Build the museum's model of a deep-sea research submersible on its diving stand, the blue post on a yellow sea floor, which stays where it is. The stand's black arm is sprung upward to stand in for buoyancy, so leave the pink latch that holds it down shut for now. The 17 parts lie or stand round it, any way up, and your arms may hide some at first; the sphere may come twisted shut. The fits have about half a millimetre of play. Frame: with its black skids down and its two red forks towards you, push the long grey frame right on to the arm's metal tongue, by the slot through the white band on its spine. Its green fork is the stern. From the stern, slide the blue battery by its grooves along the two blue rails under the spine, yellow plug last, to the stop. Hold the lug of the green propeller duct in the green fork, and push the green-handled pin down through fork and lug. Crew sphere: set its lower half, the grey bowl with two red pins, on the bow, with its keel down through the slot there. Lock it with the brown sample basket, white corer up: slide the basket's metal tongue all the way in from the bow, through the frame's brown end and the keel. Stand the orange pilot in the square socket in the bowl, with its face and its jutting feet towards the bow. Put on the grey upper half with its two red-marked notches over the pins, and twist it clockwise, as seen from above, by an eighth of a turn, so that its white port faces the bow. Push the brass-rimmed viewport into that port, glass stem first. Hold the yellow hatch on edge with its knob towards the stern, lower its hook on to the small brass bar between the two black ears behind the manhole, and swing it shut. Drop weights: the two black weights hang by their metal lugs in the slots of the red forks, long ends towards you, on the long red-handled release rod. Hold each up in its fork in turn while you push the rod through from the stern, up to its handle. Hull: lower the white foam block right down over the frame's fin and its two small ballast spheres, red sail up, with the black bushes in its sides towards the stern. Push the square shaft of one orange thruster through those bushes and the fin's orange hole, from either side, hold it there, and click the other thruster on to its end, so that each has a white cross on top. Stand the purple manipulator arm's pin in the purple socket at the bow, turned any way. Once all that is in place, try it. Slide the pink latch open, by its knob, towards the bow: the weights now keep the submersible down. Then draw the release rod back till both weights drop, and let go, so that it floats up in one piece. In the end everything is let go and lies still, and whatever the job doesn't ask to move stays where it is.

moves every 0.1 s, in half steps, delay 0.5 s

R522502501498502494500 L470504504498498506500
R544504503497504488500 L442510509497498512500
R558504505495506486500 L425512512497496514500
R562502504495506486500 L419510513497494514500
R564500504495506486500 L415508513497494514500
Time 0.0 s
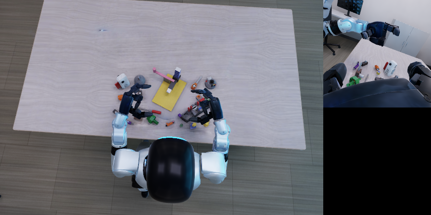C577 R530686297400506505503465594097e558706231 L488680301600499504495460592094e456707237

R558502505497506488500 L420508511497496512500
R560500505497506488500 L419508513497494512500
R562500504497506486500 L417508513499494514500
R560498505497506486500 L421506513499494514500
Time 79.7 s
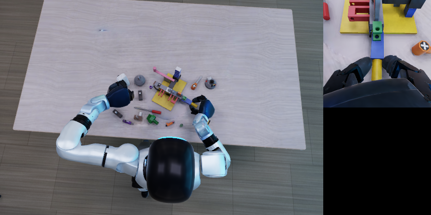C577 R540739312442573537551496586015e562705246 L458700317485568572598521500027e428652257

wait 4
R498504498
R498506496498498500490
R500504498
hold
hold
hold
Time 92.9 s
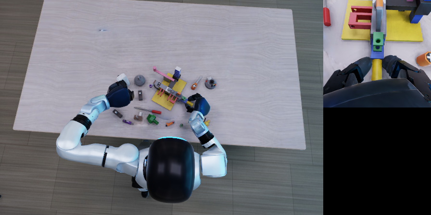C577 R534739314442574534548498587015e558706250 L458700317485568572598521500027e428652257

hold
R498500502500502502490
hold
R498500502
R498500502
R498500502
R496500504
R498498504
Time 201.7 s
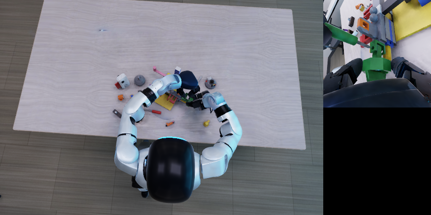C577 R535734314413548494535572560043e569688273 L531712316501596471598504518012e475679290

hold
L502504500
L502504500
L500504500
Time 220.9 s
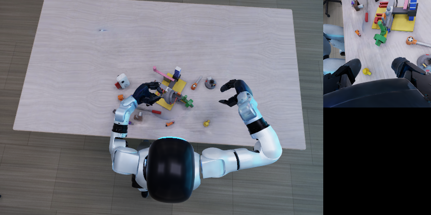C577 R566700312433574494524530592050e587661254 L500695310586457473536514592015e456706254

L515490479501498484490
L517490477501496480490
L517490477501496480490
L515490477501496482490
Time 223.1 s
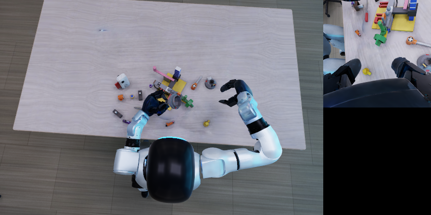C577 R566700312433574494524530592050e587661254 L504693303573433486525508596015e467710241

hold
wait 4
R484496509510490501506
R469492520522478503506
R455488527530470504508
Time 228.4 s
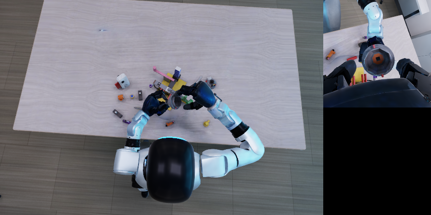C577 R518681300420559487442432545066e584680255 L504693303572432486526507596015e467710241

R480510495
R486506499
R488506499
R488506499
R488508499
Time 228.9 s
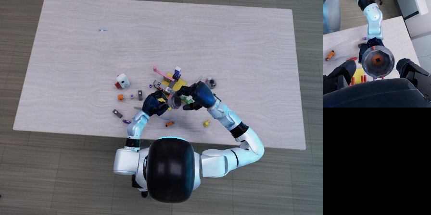C577 R517682300420558486443432545066e583681256 L504693303572432486526507596015e467710241

R488508499
R488508499
R492504498
R494500498
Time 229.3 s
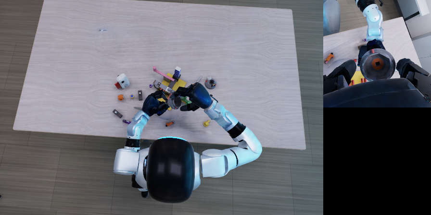C577 R514683299420558486442432546066e582682256 L504693303572432486526507596015e467710241

hold
hold
hold
R498498500502500500460
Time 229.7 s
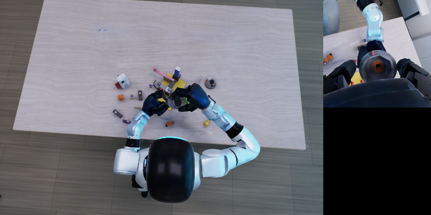C577 R513685299420558486442432546066e582684257 L504693303572432486526508596015e467710241

R498500500500500500460
R500500500500500500460
R500500500500498500460
R500500500500498500460
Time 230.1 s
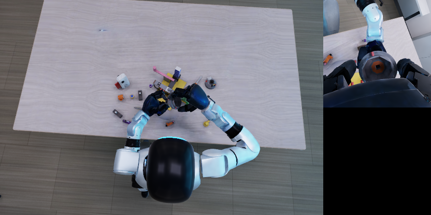C577 R513685299420559486442432546066e582684257 L504693303572432486526508596015e467710241

R500500500500500500460
hold
hold
hold
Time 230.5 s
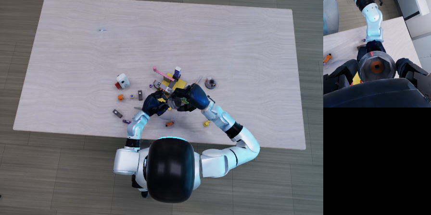C577 R512684299420559486442432545059e582684257 L504693303572432486526507596015e467710241

hold
L500500500500500500516
L500500500500500500516
L494508502500500500512
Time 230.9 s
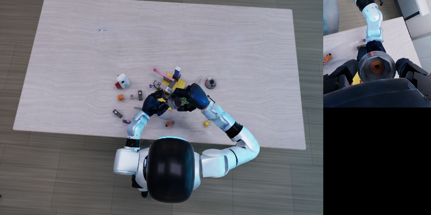C577 R512684299420559486442432545059e582684257 L504693303572432486526507596015e467710241

L488512503500500500508
L488514503500500500507
L488514505500500500506
L488514505500500500505
L486514505498498502505
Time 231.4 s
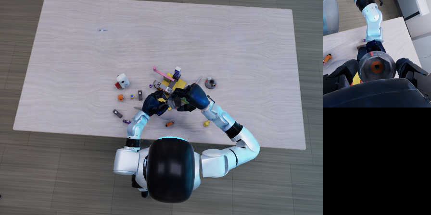C577 R512684299420559486442432545059e582684257 L504693303572432485526507596019e467710241

L486514505498498502505
L484514505500498502505
L488512505
L492508502
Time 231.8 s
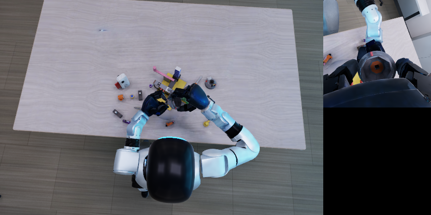C577 R512684299420559486442432545059e582684257 L503694303571431485527506596021e467710241

L496504502
L498504502
L498504502
L498504502
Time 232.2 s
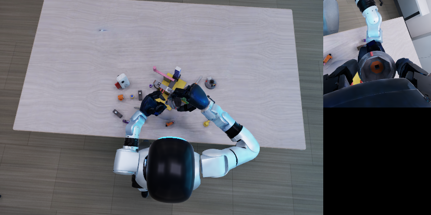C577 R512684299420559486442432545059e582684257 L501696303572432485526507596022e466710241

L498504502
hold
L498504502
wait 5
L494484500
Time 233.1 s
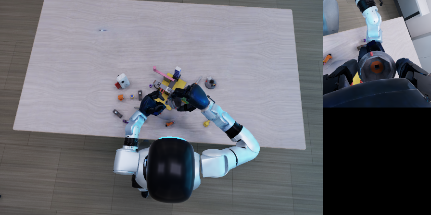C577 R512684299420559486442432545059e582684257 L500697303571432485526507596022e466710241

L488466501
L460466496
L435476492
L439490491
L435496490
L429502488
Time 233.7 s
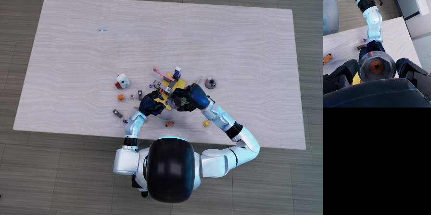C577 R512684299420559486442432545059e582684257 L499695304573433486526507596022e464709241

L419508489
R493512514497502490490 L417508489
R488524527495506482490 L413508489
R484532537493508478490 L415508489
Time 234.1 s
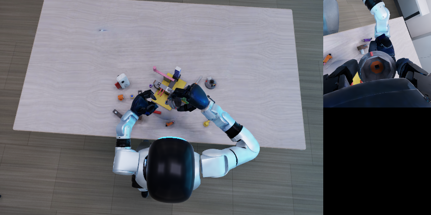C577 R512684299420559486442432545059e581684257 L490693302573433485526507596022e458708240

R482540539491510475490 L413510489
R482540543490510473490 L411510489
R482540543490510473490 L411510489
R483540545492510472490 L413508487
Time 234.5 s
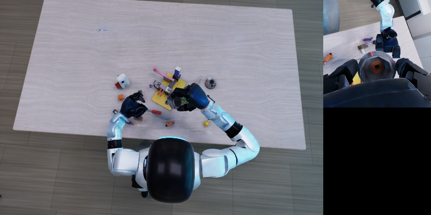C577 R512685301423562487440435546059e581684259 L477695300573433484527507596022e452706239

R481542545492510470490 L411508487
R483542545492510470490 L413506489
R481546551490512467490 L442506493
R477552557490514465490 L468502496
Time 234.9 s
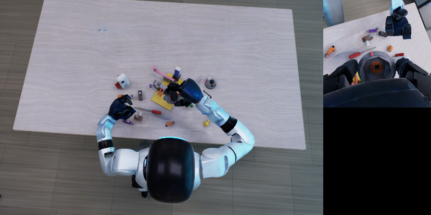C577 R508691308432572487433447552059e577685265 L463697298572433484528507596022e447703240

R484538543492510472490 L486500499
R487540545494512470490 L490498499
R483542551494512466490 L492498500
R480532543495508474490 L492496500
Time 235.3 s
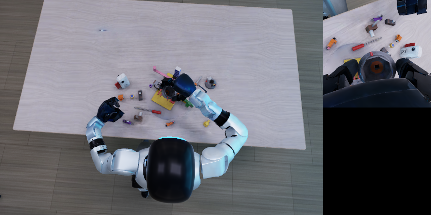C577 R505698315444582486428461558059e571685272 L450698296571432484527507596022e443700242

R488534543494510472490 L492496500
R489534545494510472490 L492496500
R480530543497508474490 L492496500
R490528539497508476490 L492496500
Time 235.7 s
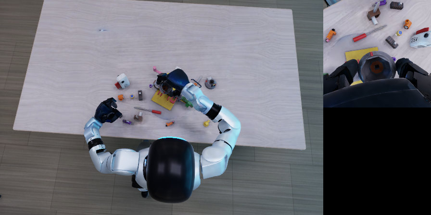C577 R501705323458589484427477564059e564684279 L450699296571431485527507596022e442700242

R494524532497508480490 L494498500
R494520526499506482490 L496500498
R493514520501502484490
R495506516501500488490
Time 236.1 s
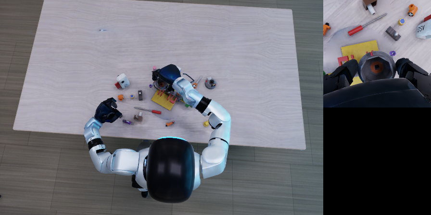C577 R498712330471594481428491568059e554682284 L450699296571431485527506596022e442700242

R495506510504498492490
R494506508
R492508506
R492510504
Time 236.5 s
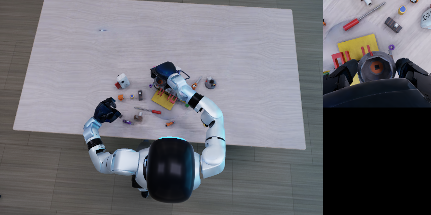C577 R497717334479596479430500572059e547681287 L449698296572432485526507596022e442699242

R494506504
R494502502
R494498502
R492496500
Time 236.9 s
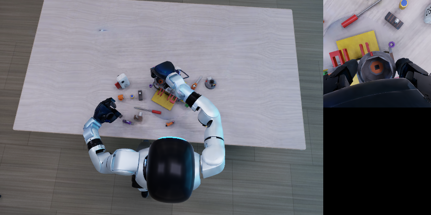C577 R497719335482596479431502572059e545681287 L449698296572432485526507596022e442699242

R494496500
R494496500
R494496500
R494494500
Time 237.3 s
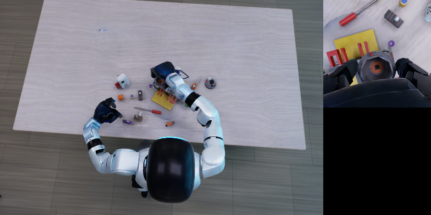C577 R497720335482596479431502572059e544681287 L449698296572432485526507596022e442699242

R494494500
R494494502
R496496504
R496496504
R494494502
R494494502
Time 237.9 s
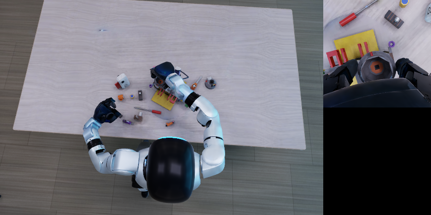C577 R497720335482596480430502571059e544681287 L449698296572432485526507596022e442699242

R494494502
R494492502
R494492502
R494494502
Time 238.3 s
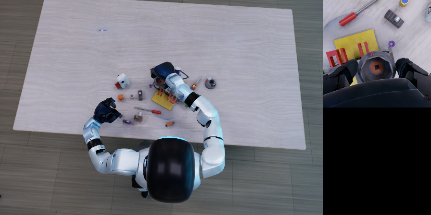C577 R497720335482596479430502572059e544681287 L449698296572432485526507596022e442699242

R494492502
R494492502
R494494502
R494494502
R494494502
R494494502
R494494502
R496494502
R498494502
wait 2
R496492502498504498490
R492488502498506498490
R496494502498506498490
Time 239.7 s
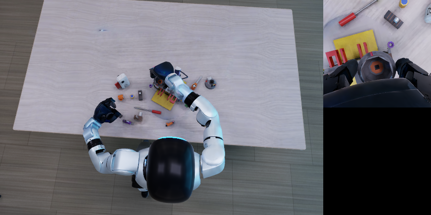C577 R497720335483596480430502571059e543681287 L449698296572432485526507596022e442699242

R498500500
R500502500
R500504498
R502504500
R502506500
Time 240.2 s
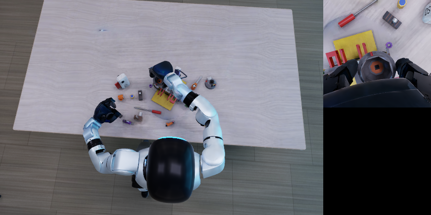C577 R496719335483597480431503572059e543680287 L449698296572432485526507596022e442699242

R500506498
R500506498
R500506496
R502506498
R502506498
R502506498
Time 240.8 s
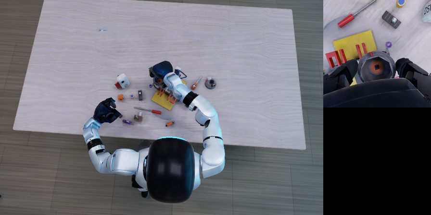C577 R496719336483597481432503573059e542680287 L449698296572432485526507596022e442699242

R502506498
R502504498
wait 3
R500506498498502498490
R502510498
R502510498
R502508500
R500504500
R500504500
R500504500
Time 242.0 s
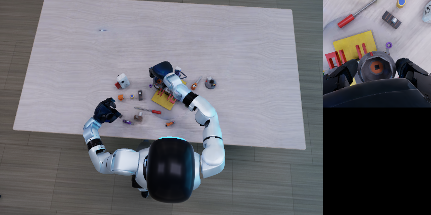C577 R495720335483596480432503573059e542680287 L449698296572432485526507596022e442699242

R500506500
R500506500
R500506500
R502506498
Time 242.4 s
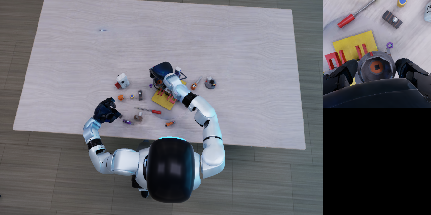C577 R496721335483596480432504573059e542681287 L449698296572432485526507596022e442699242

R502508498
R502510498
R502512498
R502516498
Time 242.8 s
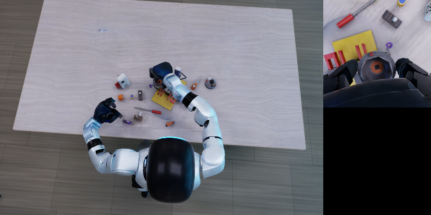C577 R496721335483597480432504573059e542681287 L449698296572432485526507596022e442699242

R504516498
R504516500
R504516500
R504516500
